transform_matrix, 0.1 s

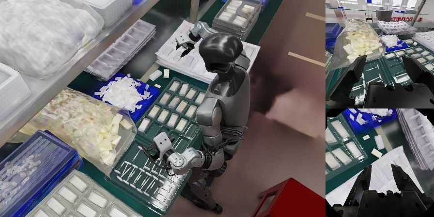R 327 -229 159, 46 31 -84, 83 -49 27, 45. L 153 286 177, 91 -33 -25, -33 -94 5, 82. Camera -164 703 1070, 32 -51 -80, -84 -54 0
right matrix: 0.330 0.827 0.455 0.327 0.815 -0.493 0.305 -0.229 0.477 0.270 -0.837 0.159; gripper: 0.045
left matrix: 0.256 -0.332 0.908 0.153 -0.037 -0.942 -0.334 0.286 0.966 0.052 -0.253 0.177; gripper: 0.082

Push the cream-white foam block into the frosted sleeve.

right matrix: 0.224 0.896 0.383 0.332 0.914 -0.329 0.237 -0.223 0.339 0.297 -0.893 0.151; gripper: 0.044
